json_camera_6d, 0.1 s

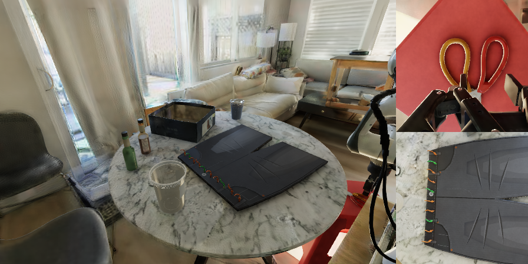R 817 286 923, 2 90 44, -83 27 -50, 52. Camera 515, -3 -89 -45
{"arm": {"position": [0.817, 0.286, 0.923], "rotation": [0.563, 0.353, -0.747, -0.826, 0.266, -0.497], "gripper": 0.052}}

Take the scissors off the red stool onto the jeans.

{"arm": {"position": [0.822, 0.288, 0.928], "rotation": [0.557, 0.358, -0.749, -0.830, 0.274, -0.486], "gripper": 0.051}}
